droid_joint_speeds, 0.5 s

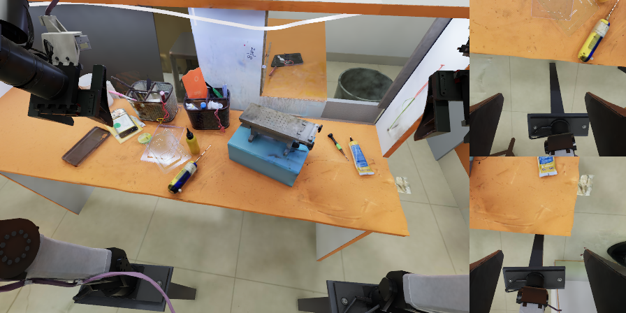R joints -10 86 109 -88 -4 -9, 272 -353 296, 44 0 -90, -1 -100 0, 87. L joints 11 86 111 -88 5 10, 276 355 302, 47 0 -88, 0 -100 0, 87. Camera -21 8 624, 56 8 -83, 8 -100 -4

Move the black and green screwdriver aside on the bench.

[0.18, -0.14, -0.85, 0.92, -0.01, 0.14, 0.24, 0.00, 0.00, 0.00, 0.00, 0.00, 0.00, 0.00]
